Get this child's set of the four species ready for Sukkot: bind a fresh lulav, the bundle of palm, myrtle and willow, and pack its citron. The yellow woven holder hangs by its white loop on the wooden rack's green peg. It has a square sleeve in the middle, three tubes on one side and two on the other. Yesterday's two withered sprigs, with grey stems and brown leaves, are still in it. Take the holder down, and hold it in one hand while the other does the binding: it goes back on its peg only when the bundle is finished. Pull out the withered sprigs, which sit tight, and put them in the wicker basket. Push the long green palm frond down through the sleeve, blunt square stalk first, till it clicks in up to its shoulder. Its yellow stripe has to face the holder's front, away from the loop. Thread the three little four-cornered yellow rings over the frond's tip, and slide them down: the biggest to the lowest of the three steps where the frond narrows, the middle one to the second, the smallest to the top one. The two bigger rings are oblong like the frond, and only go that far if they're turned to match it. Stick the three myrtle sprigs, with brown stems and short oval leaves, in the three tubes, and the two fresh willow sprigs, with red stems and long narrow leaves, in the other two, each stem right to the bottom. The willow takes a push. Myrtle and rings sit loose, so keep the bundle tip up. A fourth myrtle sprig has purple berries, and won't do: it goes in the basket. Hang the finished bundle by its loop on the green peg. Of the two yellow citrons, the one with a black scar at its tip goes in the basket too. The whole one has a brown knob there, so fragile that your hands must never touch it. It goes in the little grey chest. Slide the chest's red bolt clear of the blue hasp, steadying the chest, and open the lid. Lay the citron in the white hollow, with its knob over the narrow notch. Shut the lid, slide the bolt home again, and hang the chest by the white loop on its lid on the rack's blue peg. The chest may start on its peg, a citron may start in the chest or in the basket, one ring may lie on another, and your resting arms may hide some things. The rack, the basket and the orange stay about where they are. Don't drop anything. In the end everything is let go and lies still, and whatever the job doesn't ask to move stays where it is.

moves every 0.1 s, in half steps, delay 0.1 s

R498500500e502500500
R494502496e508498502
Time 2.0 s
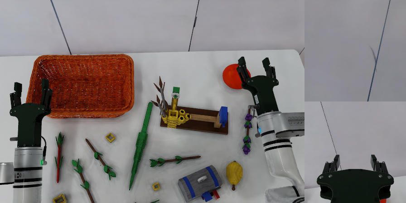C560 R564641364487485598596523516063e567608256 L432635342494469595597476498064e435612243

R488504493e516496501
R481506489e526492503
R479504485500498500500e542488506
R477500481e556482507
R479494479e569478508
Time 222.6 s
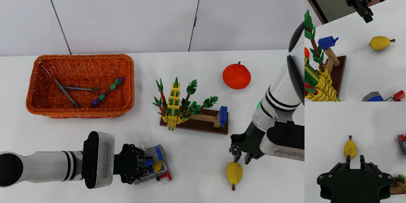C560 R553661305490597480401493515018e544544287 L500668307573564524500535406018e405592252

L487492527473474491500
L486494529472476494500
L486496531472476494500
L488498533474476493500
L488500531472474492500
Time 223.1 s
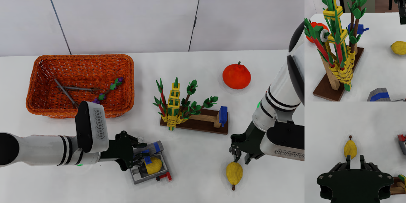C560 R553661305490597480401493515018e544544287 L497667314572565525525510404017e406590256

L492502528472474492500
L493504526472476494500
L495506524473476491500
L495504522475478489500
L498506508484486493500
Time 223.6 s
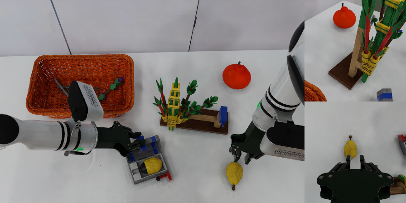C560 R553661305490597480401493515018e544544287 L494667321571566525544486411017e408589260

L500504506486488495500
L498506508484488495500
L497508512482486495500
L500504508488490497500
L500504506488492497500
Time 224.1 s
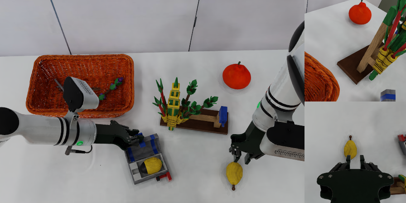C560 R553661305490597480401493515018e544544287 L493669324571566524555469422017e411589262

L498506508484488497500
L500504506490492499500
hold
hold
hold
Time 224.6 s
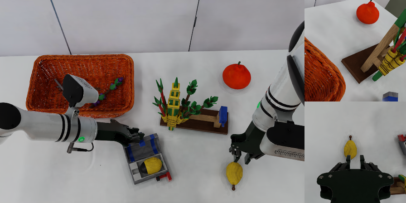C560 R553661305490597480401493515018e544544287 L493669325571566524559463428017e413589263

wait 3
L482482495
L465464490
L457458480504504508500
L462458466509508514500
L490470456515514521533
L510486455519518527533
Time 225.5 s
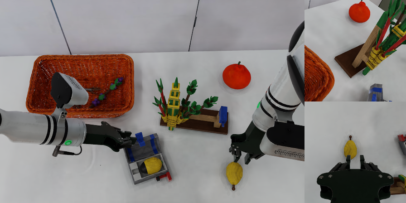C560 R553661305490597480401493515018e544544287 L489662319570568522557466425017e404582261

L530492458523524527523
L532494470525524527506
L541502476525528527500e520590471
L547510477526530529500e530678424
L522546471516516529500e547658435
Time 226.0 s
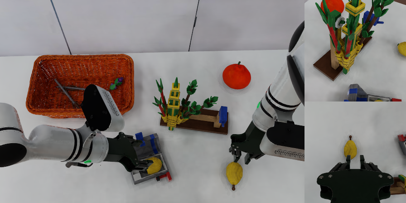C560 R553661305490597480401493515018e544544287 L497660309558579522545491411049e406570269

L520548471511512525500
L531526480509512514500
L518520495504508506500
L506520506e521536479
L500518508e518540469
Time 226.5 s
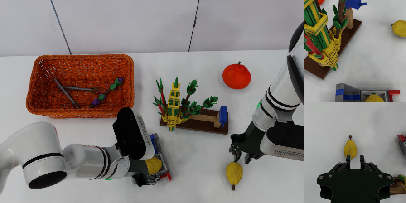C560 R553661305490597480401493515018e544544287 L501669304546586524535507407049e415592262

L502518498
L500514502500500502500
L498512506e517526477
L500512506e520532471
L502514498
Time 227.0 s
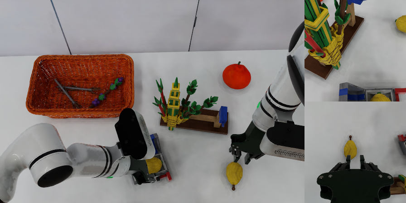C560 R553661305490597480401493515018e544544287 L501672306545586525534509406049e419599257

L502506500
hold
hold
hold
L498504504
L496510506
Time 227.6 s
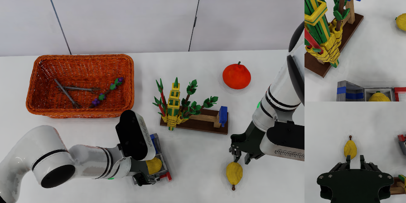C560 R553661305490597480401493515018e544544287 L501674305545586524534508406049e421601255

L498510506
L500510504e511514487
L500512504e511514485
L498514502
L498510504
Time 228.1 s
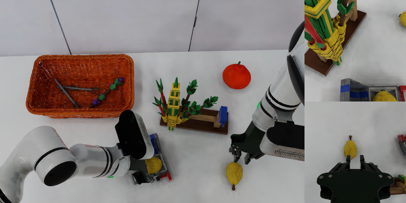C560 R553661305490597480401493515018e544544287 L500677307544586524534509406049e422603253

L500510506
L500508506
L500510504
L502512502
L502510500
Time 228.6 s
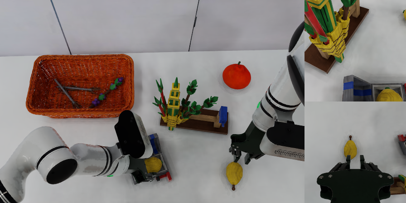C560 R553661305490597480401493515018e544544287 L500680308544586525535509407049e423603253

L502506498500500500460
L500502500500500500460
L500500500500500500461
L500500500500500500462
L500500500500500500462
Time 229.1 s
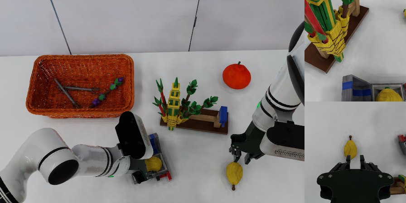C560 R553661305490597480401493515018e544544287 L500681308545586525535509407038e423604253

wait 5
L500484496
L502468494
L505448486
L507438478
L485420489500490498490
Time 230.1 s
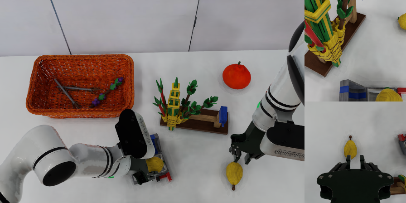C560 R553661305490597480401493515018e544544287 L501673305545586524535508407038e422603253

L460406504496480498490e493504486
L435410528494472498490e499506488
L434422534492468496490
L446446545496472496490
L459464556500478498490e519502511
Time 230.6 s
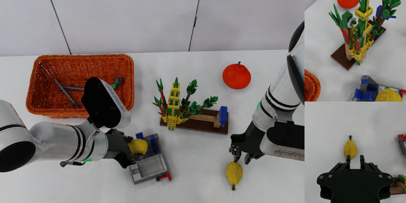C560 R553661305490597480401493515018e544544287 L490652311542586530555503416038e420602253

L465476558498478498490e533508510
L482486537498486498490
L486490541500488498490
L479492559500482498490e529500516
L476490571502478498490e537500520
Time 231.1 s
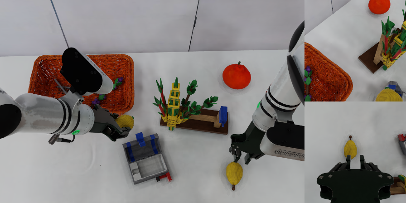C560 R553661305490597480401493515018e544544287 L482647324538585536568501427038e424601257

L490496543500486498490
L493496546500488498490
L485498563502484498490
L480494575504482498490e531488526
L485496553502486500490e531494518
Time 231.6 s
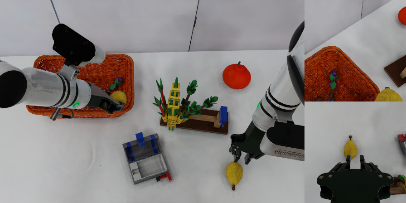C560 R553661305490597480401493515018e544544287 L478646337534585541577500436038e429600261

L495502548500486498490
L491506561500484496490
L480504573502480498490
L487500553502486500490
L487512547500482496490e529490514
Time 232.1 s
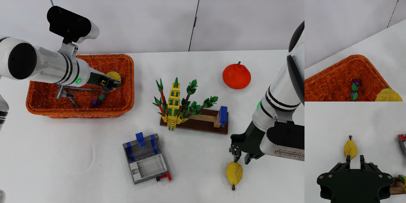C560 R553661305490597480401493515018e544544287 L474648354528584546587498450038e435595268

L483530553498476492490e535488516
L490538545496478492490
L503542512495484490490
L503554486493488490490
L502570468489488489490
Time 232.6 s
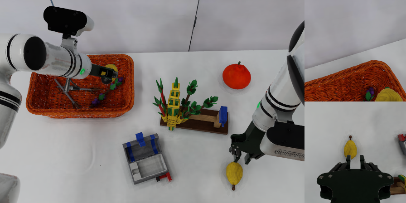C560 R553661305490597480401493515018e544544287 L471656362526584548594491466038e440593270

L503544478494492492490
L503536486496496496490
L502538492498496496490
L501542488
L502528492
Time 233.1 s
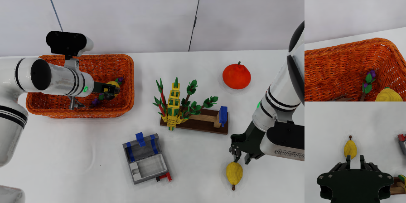C560 R553661305490597480401493515018e544544287 L471667358527585546595485472038e441597267

L502522496
L502520500
L502518500
L504514502
L502512502
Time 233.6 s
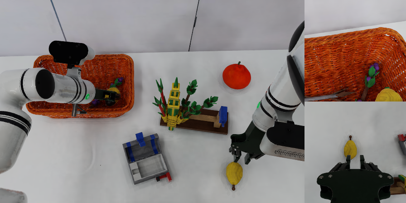C560 R553661305490597480401493515018e544544287 L471674357527585546595485472038e442598266

L502512500
L502512500
L504510500
L504504500
hold
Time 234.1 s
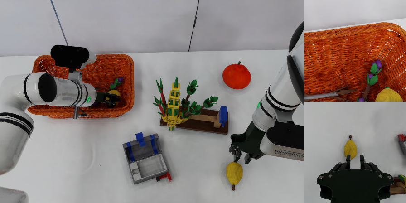C560 R553661305490597480401493515018e544545287 L471677357527585546595484472038e442597267

hold
hold
R508528502494502494539 L502498502500500498514
R516556501489504489539 L502498502500500498513
R516574493489500491528 L496474496500500500511
R509574487492500494509 L491448490
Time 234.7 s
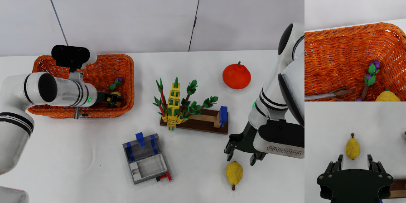C560 R554665307493597478402497518049e545551288 L472677357528585545595483472047e442597267

R505544490 L489436487
R504516492 L489436481
L489458489
L487460483498502498500
L486448471498506494500
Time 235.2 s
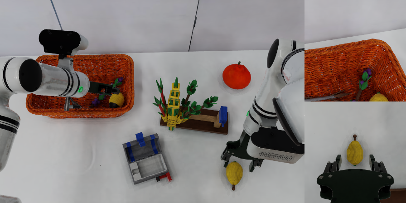C560 R555675306495597475402500517057e547561288 L470661354529584545594483472049e439600264

L484436471502506494500e493508490
L483462451501514490473e489520475
L490486430501522484473
L488500435497518482482
L485502439499518486500
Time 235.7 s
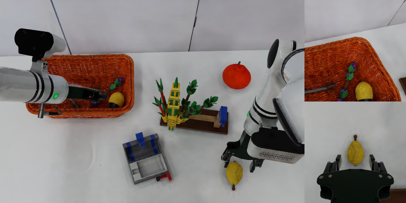C560 R555675306495597474402500518057e547561288 L468651342542580542588475460025e435603259

L486502433501524488500
L486506435499520490500
L487506437498522496500e456504470
L490508430500528502500e452500473
L485508441500524504500
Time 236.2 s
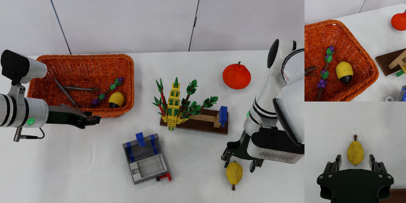C560 R555675306495597474402500518057e547561288 L466652326556577532576469442023e427606251

L489510449498520506500
L496508454500520508500
L498508460500518508500
L496506468498514506500
L497504478498508504500e480494493
